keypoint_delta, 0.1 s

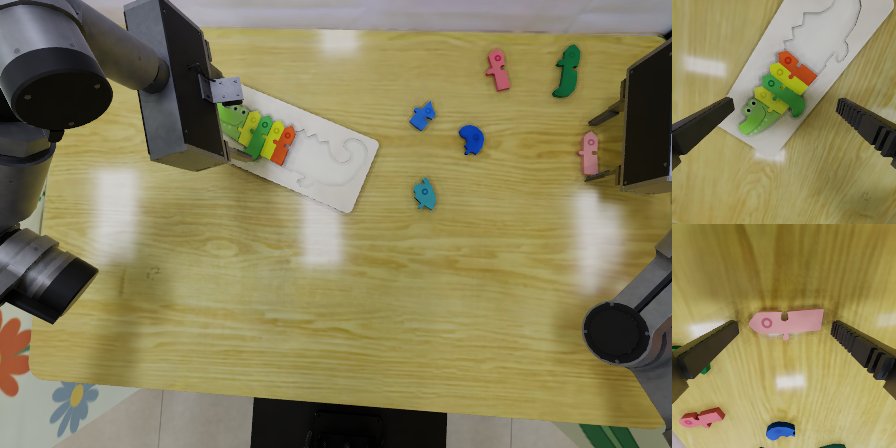R 356 601 148, 1 100 0, -10 0 -100, 82. L -169 526 174, 17 98 4, 20 0 -98, 92. Camera 626, -6 100 6, 100 6 0

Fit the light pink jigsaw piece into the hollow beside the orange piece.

R500505500500499496500499505 L499502499499499500498500500
